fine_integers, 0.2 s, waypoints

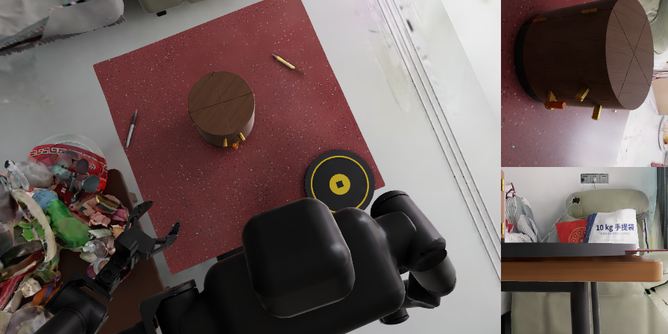R -19 -275 7, 100 -7 -1, -1 0 -100, 30. L 252 246 240, 48 -74 -47, -84 -54 0, 86. Camera 138 42 1349, 12 -5 -99, -38 -92 0
-1878,-27530,692,-11850,12588,-12579,2987,25211,24639,23966,20499,-11182,12382,8559

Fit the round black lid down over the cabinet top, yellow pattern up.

-961,-27442,672,-11812,12595,-12607,3000,25193,24651,23962,20505,-11172,12383,8550
